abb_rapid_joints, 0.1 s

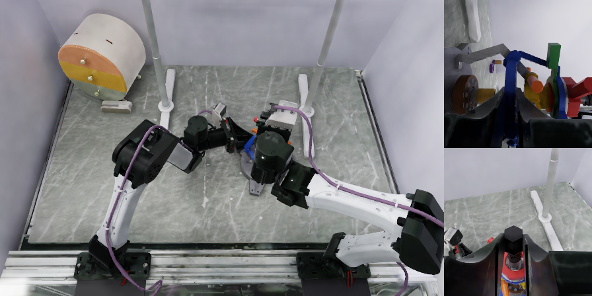R joints 57 74 49 22 72 2, 310 -123 285, 97 -26 -2, -26 -97 1, 22. L joints -33 131 61 68 40 -89, 354 -94 109, 28 -96 -1, 1 -1 100, 12. Camera -175 42 954, 51 -4 -86, -1 -100 4
T_ROB_R: MoveAbsJ [56.8,74.2,48.9,22.1,71.9,2.3], vmax, fine, tool0;
T_ROB_R: g_MoveTo 21.8;
T_ROB_L: MoveAbsJ [-33.5,130.8,61.3,68.1,40.3,-88.5], vmax, fine, tool0;
T_ROB_L: g_MoveTo 11.8;

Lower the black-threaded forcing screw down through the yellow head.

T_ROB_R: MoveAbsJ [56.6,74.7,47.2,24.8,72.1,3.4], vmax, fine, tool0;
T_ROB_R: g_MoveTo 0.0;
T_ROB_L: g_MoveTo 0.0;
